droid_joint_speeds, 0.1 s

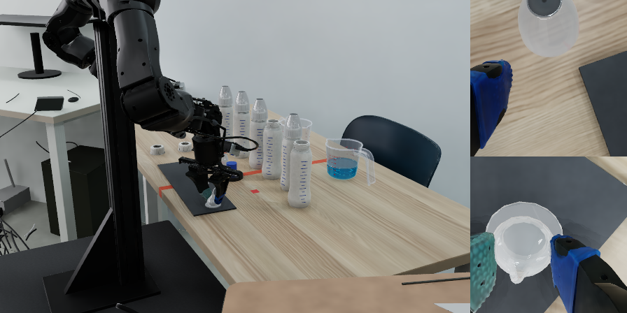R joints -5 39 -41 97 30 -11 -58, 160 -149 22, 13 6 -99, 47 -88 1, 22. L joints 23 -51 33 106 -32 15 10, 207 155 90, 67 -26 -70, -42 -91 -6, 59. Camera -270 -1127 508, 42 84 -34, 90 -45 0

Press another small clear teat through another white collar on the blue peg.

[0.00, 0.00, 0.00, 0.00, 0.00, 0.00, 0.00, 0.82, -0.16, -0.95, -0.21, -0.16, -0.82, -1.04, 0.98, 0.36]
